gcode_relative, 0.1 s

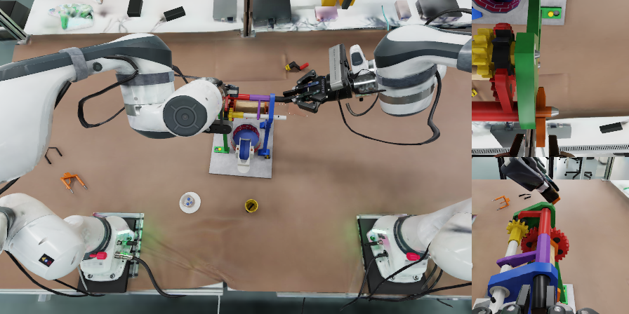R 391 -116 322, 9 87 -48, 100 -9 3, 16. L 420 95 341, 68 -7 -73, 9 100 -1, 22. Camera -10 28 930, 33 2 -94, 0 -100 -3

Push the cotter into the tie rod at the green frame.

T1 G91 G1 X0.0 Y0.0 Z0.0 A0.0 B0.0 C0.0 S0.3
T2 G91 G1 X0.0 Y-0.1 Z0.5 A0.0 B0.0 C0.0 S21.1
